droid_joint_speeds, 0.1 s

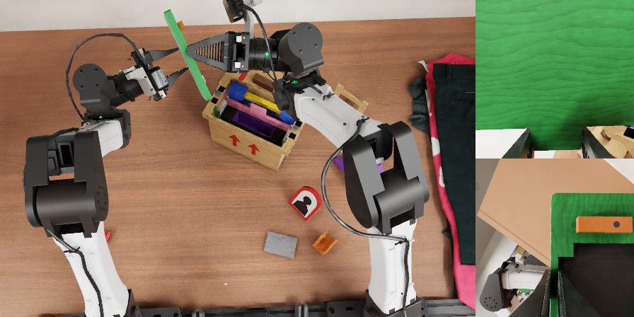R joints 21 128 92 60 -68 78, 446 92 318, -1 99 17, 56 15 -81, 6. L joints 3 126 69 70 68 23, 499 121 222, 40 -91 11, -72 -39 -58, 36. Camera 24 31 896, 36 -1 -93, -4 -100 0

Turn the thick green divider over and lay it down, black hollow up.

[-0.01, 0.02, -0.01, 0.03, -0.05, 0.08, 1.00, -0.02, -0.03, -0.03, -0.06, -0.01, 0.05, 0.34]
